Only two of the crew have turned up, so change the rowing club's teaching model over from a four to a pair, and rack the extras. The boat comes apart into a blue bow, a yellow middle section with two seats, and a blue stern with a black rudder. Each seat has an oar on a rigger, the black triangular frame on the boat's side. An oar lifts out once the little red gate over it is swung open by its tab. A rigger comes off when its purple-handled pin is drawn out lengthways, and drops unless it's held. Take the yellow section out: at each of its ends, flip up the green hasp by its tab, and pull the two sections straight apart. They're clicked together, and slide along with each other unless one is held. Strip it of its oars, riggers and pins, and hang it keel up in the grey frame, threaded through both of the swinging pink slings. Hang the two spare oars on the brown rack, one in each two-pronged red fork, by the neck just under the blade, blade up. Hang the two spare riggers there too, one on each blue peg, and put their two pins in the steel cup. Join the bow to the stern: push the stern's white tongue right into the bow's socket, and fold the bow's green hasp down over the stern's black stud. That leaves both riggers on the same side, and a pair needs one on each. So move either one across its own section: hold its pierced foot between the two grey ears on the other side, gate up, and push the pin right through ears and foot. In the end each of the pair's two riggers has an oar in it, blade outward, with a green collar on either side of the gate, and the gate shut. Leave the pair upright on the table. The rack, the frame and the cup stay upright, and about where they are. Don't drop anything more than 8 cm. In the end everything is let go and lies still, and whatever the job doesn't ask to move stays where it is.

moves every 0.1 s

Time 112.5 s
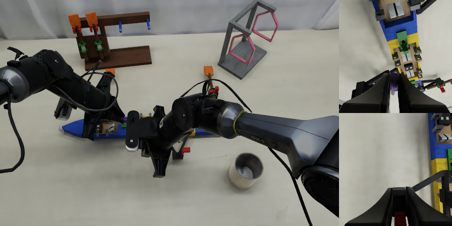C559 R487657318457590505499494600016 L472649336549587504522483596012

R520470525507507505490 L515485500510513505490
R519469528511506505490 L516485500511513505490
R517468530515505505490 L517484499511515506490
R514472528515504505490 L516484500511513505490
R512471531519503504490 L518482500512514505490
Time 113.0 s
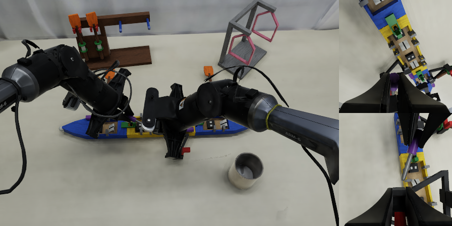C559 R494644328451584522509480598016 L478644335542590507543473586012

R512470534522502504490 L520481500513516506490
R510470536526500503490 L523479499515518507490
R509470537527500502490 L524478499515519507490
R506472537528499501490 L525478498515519507490
R505472537528499501490 L526478498516519507490
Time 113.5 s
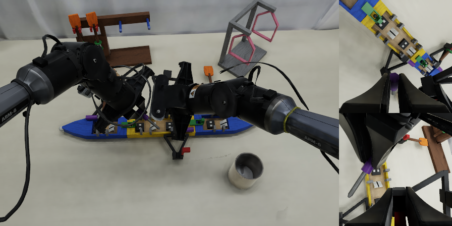C559 R497636339448573544511455588016 L486638333536592512564466569012

R504479528520500500490 L518484499511513504490
R502486517512500500490 L511490501507507501490
R501491509506501501490 L505494503504503500490
R501493506504501501490 L504495504
R501494506503501501490 L503495504
